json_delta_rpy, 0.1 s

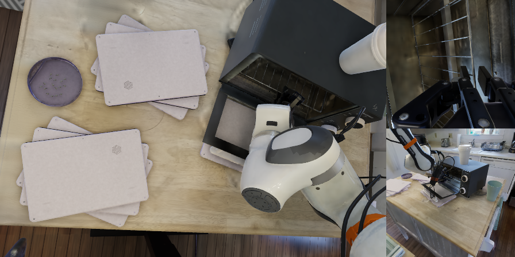R 592 -215 90, 66 -52 -54, -43 33 -84, 19. Camera 454 202 735, 7 -26 -96, -3 -97 26

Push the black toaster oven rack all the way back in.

{"arm": {"position": {"x": -3.7, "y": -0.4, "z": 0.1}, "rotation": {"roll": 0.1, "pitch": 0.6, "yaw": 0.1}, "grip": 0.48}}
